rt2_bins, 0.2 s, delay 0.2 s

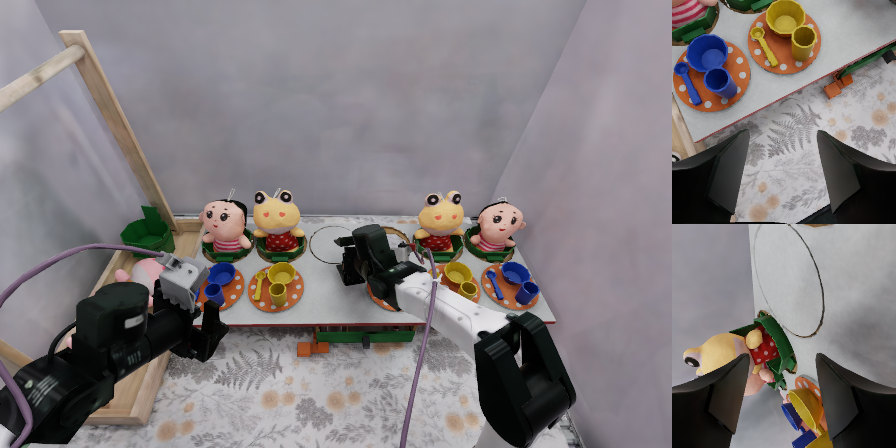R 459 -62 172, 80 17 -58, -57 -11 -82, 59. L 233 187 258, 77 -39 -50, -45 -89 1, 64. Camera -68 -24 810, 70 -3 -71, -1 -100 3

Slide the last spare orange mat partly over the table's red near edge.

0 131 113 129 98 134 156 83 128 128 128 128 128 128 70
